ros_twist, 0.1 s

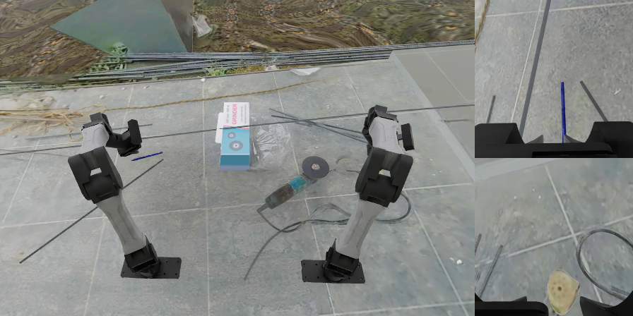R 385 -518 98, -7 -64 -77, -98 18 -7, 74. L 456 456 65, 45 -44 -78, -89 -32 -33, 29. Camera -198 -22 946, 57 4 -82, 3 -100 -3

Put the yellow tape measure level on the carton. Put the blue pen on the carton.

right_twist: {linear: {x: 0.000, y: -0.004, z: -0.004}, angular: {x: -0.01, y: 0.02, z: -0.04}}
right_gripper: {position: 0.074}
left_twist: {linear: {x: -0.002, y: 0.000, z: -0.007}, angular: {x: -0.01, y: 0.03, z: 0.00}}
left_gripper: {position: 0.029}
